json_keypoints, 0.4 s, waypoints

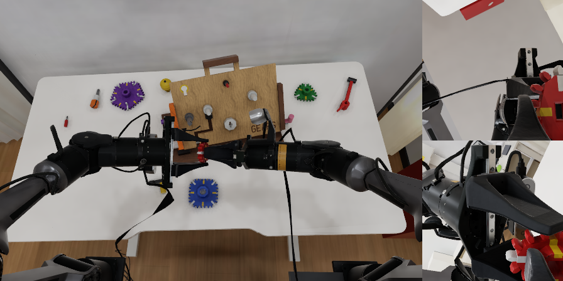R 242 26 312, 13 97 -19, 41 -22 -88, 21. L 243 49 310, 13 -93 -35, 90 -4 44, 43. Camera 14 -10 873, 41 6 -91, 2 -100 -6
{"right": {"points": [226.3, -91.3, 333.9, 233.6, 30.1, 329.7, 250.6, 20.9, 293.6]}, "left": {"points": [227.6, 160.2, 351.7, 270.9, 47.4, 323.5, 214.3, 50.1, 296.0]}}

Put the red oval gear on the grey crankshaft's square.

{"right": {"points": [226.5, -91.3, 333.0, 238.0, 27.7, 319.4, 246.1, 23.3, 301.7]}, "left": {"points": [227.6, 159.4, 351.7, 280.4, 46.1, 327.9, 204.6, 49.7, 291.4]}}
